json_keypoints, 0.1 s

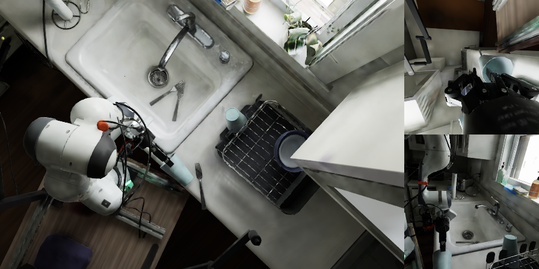R 162 -202 275, -34 -91 -23, 7 22 -97, 35. Camera 274 -294 1629, 3 2 -100, 42 -91 0
{"arm": {"points": [203.0, -92.9, 302.3, 160.3, -208.5, 301.4, 164.2, -196.2, 247.6]}}

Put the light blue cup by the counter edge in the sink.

{"arm": {"points": [200.9, -92.2, 300.9, 158.4, -207.7, 299.2, 162.8, -195.2, 245.3]}}
